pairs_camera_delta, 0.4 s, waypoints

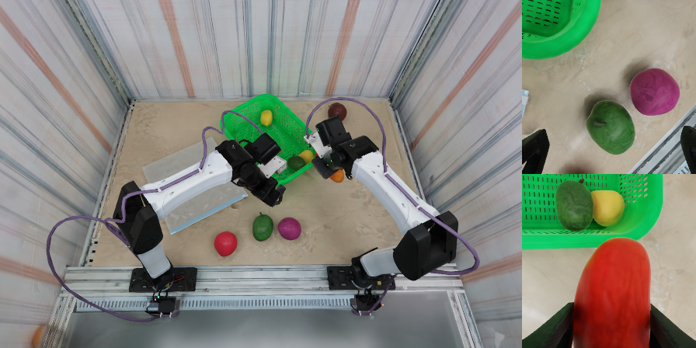R 202 -36 910, 1 4 100, 79 -61 2, 45. L 18 57 878, 34 42 84, 73 44 -52, 91. Camera 956, 0 -49 -87

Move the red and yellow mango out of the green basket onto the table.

R: position x=+83 y=+99 z=-37 rotation rx=-2.6 ry=+10.2 rz=+14.6 grip=-5 | L: position x=+68 y=-87 z=+46 rotation rx=+7.6 ry=+11.8 rz=-2.3 grip=-5
